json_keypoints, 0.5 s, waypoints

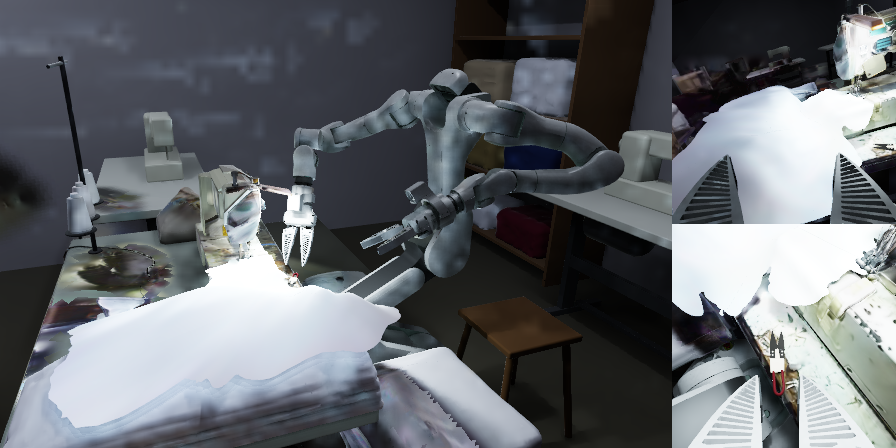R 489 -39 53, 24 40 -88, 86 -52 0, 44. L 362 266 202, 93 3 -36, -7 -96 -26, 119. Camera 858 1365 705, -32 -88 -34, -94 34 0
{"right": {"points": [460.2, -87.2, 159.2, 461.7, -22.5, 53.2, 516.8, -55.7, 53.2]}, "left": {"points": [249.6, 263.3, 245.6, 356.4, 199.7, 184.2, 366.8, 333.1, 220.8]}}

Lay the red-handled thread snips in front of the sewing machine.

{"right": {"points": [474.8, -58.5, 140.8, 476.6, 7.3, 35.4, 532.6, -25.6, 35.8]}}
